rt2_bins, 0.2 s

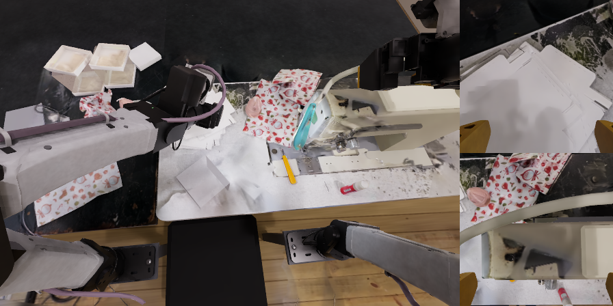R 277 -314 321, 47 0 -88, -1 -100 -1, 94. L 394 35 111, 69 -24 -68, -38 -93 -5, 77. Camera 53 3 568, 38 -7 -92, -8 -100 4

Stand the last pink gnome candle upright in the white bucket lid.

0 128 128 128 128 128 128 0 130 108 128 131 137 120 45
